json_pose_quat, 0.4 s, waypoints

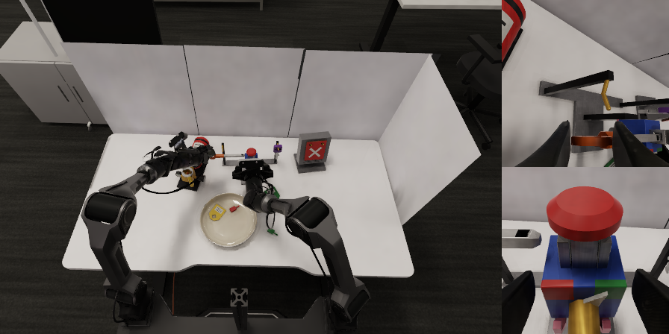R 471 -20 117, 92 9 -37, 10 -100 0, 72. L 469 136 164, 61 -51 -60, 9 -71 70, 29. Camera -153 -35 1028, 55 2 -83, 5 -100 1
{"right": {"position": [0.471, -0.020, 0.117], "rotation": [0.028, -0.827, -0.041, -0.560], "gripper": 0.072}, "left": {"position": [0.469, 0.136, 0.164], "rotation": [0.344, 0.880, 0.161, 0.284], "gripper": 0.029}}

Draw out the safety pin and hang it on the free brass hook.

{"right": {"position": [0.434, -0.027, 0.132], "rotation": [0.032, -0.828, -0.044, -0.558]}, "left": {"position": [0.470, 0.138, 0.165], "rotation": [0.341, 0.883, 0.156, 0.283], "gripper": 0.023}}
